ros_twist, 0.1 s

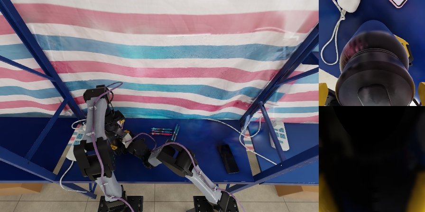R 320 288 63, 51 85 -8, 86 -52 0, 90. L 321 297 202, 0 -1 -100, 64 -77 0, 93. Camera -71 71 876, 62 -2 -78, 0 -100 3

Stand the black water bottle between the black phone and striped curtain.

right_twist: {linear: {x: -0.002, y: -0.004, z: 0.000}, angular: {x: -0.05, y: 0.00, z: 0.01}}
right_gripper: {position: 0.071}
left_twist: {linear: {x: 0.002, y: 0.089, z: 0.172}, angular: {x: 0.21, y: -0.52, z: -0.02}}
left_gripper: {position: 0.093}
